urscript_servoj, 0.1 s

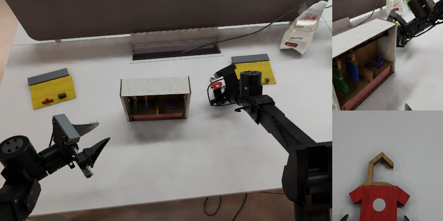R joints 2 147 116 -8 -15 -13, 658 -231 11, 71 28 -64, 37 -93 0, 41. L joints 0 92 51 24 52 16, 421 159 198, 56 -81 -18, -82 -57 0, 50. Camera 155 7 756, 50 -3 -87, -8 -100 0
servoj([0.0405, 2.5604, 2.0215, -0.1472, -0.2586, -0.2183]) # right
rq_move(134) # right
servoj([0.0043, 1.6003, 0.8853, 0.4261, 0.9054, 0.2757]) # left
rq_move(109) # left

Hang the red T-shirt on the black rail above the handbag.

servoj([0.0454, 2.5873, 2.0604, -0.1601, -0.2440, -0.2053]) # right
rq_move(136) # right
rq_move(108) # left
